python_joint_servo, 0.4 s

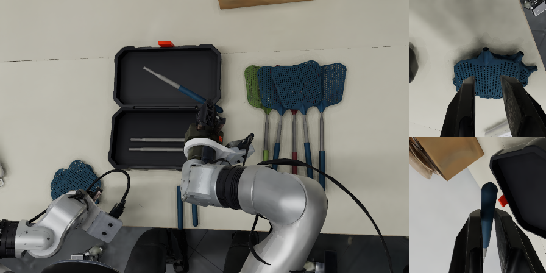R joints -111 -49 109 -24 -83 -31 66, 368 -76 156, 91 0 -41, -36 49 -79, 12. L joints -84 80 -104 -56 24 57 -71, 194 195 62, 16 24 -96, -82 57 1, 23. Camera 145 -201 864, 22 17 -96, 2 -98 -17
right.servo_j([-1.938, -0.859, 1.906, -0.422, -1.445, -0.545, 1.152])
right.gripper.move(0.012)
left.servo_j([-1.469, 1.389, -1.821, -0.976, 0.420, 0.988, -1.245])
left.gripper.move(0.023)

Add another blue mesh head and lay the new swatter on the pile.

right.gripper.move(0.000)
left.servo_j([-1.365, 1.306, -1.867, -0.869, 0.452, 1.006, -1.146])
left.gripper.move(0.019)
